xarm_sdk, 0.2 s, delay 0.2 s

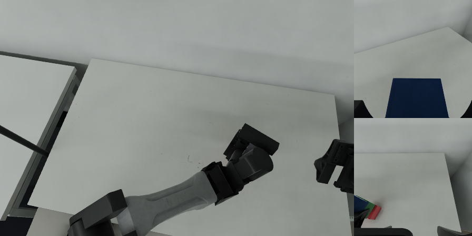R 336 -300 234, 73 0 -68, 1 -100 0, 74. L 391 -125 95, 80 -34 -49, -40 -92 -1, 46. Camera 144 34 767, 42 9 -90, 20 -98 -1
right.set_servo_cartesian([336.2, -300.3, 234.2, 179.7, -47.1, 0.7])
right.set_gripper_position(844)
left.set_servo_cartesian([390.9, -125.2, 94.9, -178.6, -60.5, -24.5])
left.set_gripper_position(527)

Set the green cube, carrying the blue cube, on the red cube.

right.set_servo_cartesian([336.4, -300.5, 234.3, 179.6, -47.1, 0.7])
right.set_gripper_position(842)
left.set_servo_cartesian([391.6, -125.5, 97.6, -178.7, -60.5, -22.9])
left.set_gripper_position(19)
